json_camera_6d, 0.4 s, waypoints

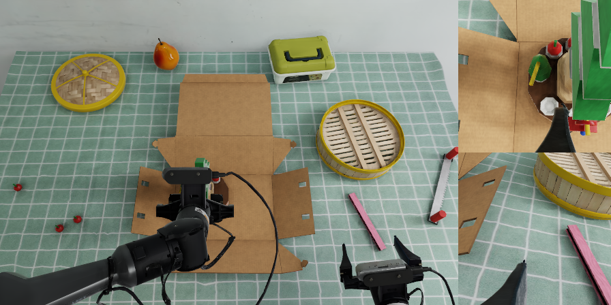R 296 198 733, 1 -62 78, 97 -17 -14, 100. L -64 97 731, -1 -16 99, 100 1 1, 51. Camera 851, 0 -47 -88
{"right": {"position": [0.296, 0.198, 0.733], "rotation": [-0.223, -0.762, -0.608, 0.975, -0.170, -0.145], "gripper": 0.100}, "left": {"position": [-0.064, 0.097, 0.731], "rotation": [0.009, -0.987, -0.160, 1.000, 0.008, 0.008], "gripper": 0.051}}

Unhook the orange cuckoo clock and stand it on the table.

{"right": {"position": [0.296, 0.198, 0.733], "rotation": [-0.223, -0.762, -0.608, 0.975, -0.170, -0.145], "gripper": 0.100}, "left": {"position": [-0.062, 0.130, 0.757], "rotation": [0.012, -0.989, -0.146, 1.000, 0.012, -0.003], "gripper": 0.051}}
